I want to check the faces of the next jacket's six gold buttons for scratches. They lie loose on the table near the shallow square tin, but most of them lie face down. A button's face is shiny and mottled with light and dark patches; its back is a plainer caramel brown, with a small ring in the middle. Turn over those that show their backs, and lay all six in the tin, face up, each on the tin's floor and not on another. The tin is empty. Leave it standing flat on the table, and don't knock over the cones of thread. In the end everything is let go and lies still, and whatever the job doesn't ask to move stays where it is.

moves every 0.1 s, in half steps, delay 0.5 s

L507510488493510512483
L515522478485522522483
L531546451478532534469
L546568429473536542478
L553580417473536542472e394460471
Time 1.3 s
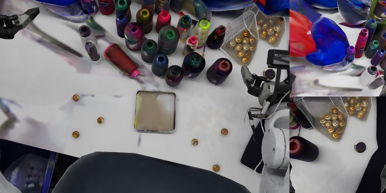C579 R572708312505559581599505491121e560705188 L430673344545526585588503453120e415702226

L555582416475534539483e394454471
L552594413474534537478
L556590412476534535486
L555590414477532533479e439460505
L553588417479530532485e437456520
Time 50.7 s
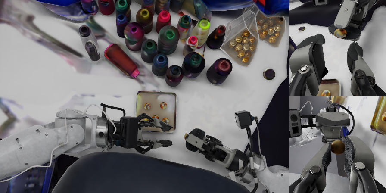C579 R523725273412502547511598516017e608671189 L516725270600497497497520402027e388689241

L504498501
hold
hold
hold
L514496497
L527496493
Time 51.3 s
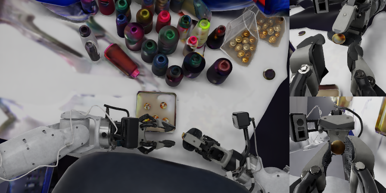C579 R522725273413499549507599515017e606674188 L517725270600493496498519402027e391691240

L527494493
L522496497
L512500499
L508500500
L502502501500498500492
L500502500500498500492
L500502498500500500485
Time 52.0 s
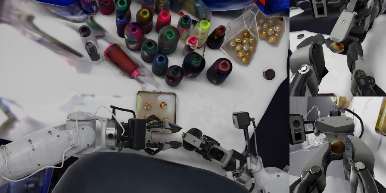C579 R522725273413498549507599515017e606674188 L522724269600493496498519402027e394692240

L500502498500500500487
L500502500500500500489
L500502500500500500493
L500500500500500502493
L500500500500500502493
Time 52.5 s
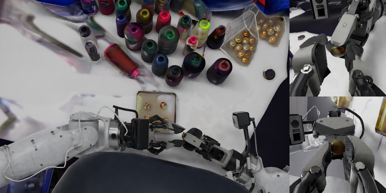C579 R522725273413498549507599515017e606674188 L523724269600492497499519402019e395693241

hold
hold
hold
R500498498500500500517
R500500500500500500517
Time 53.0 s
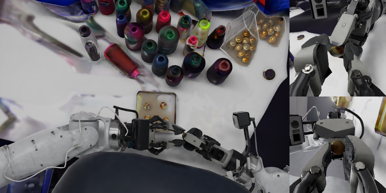C579 R522725274413499549507599515017e606674188 L523724269600493497498519402017e395693241

R532498496505500495512 L478508510499498511490
R562496493508498490500 L457514517499498521490
R590496488521496468500 L451518533499496544490
R597492484535494450500 L459520541499496562490
R593486483539494443517 L468512545500496566490
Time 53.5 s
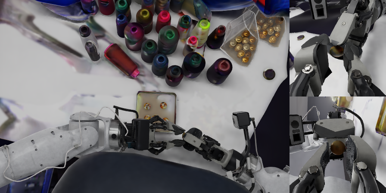C579 R522725273413498548506599515027e606672188 L523724269600493497498520402017e394692241

R583488479539492443517 L475510549500496566490
R575488477539492443525 L482512550500496566490
R573490478537492443516 L486512551500496566490
R566488477538492445524 L496510549500498564490e579520561
R563488480538492445516 L497514546500498564490e599520566
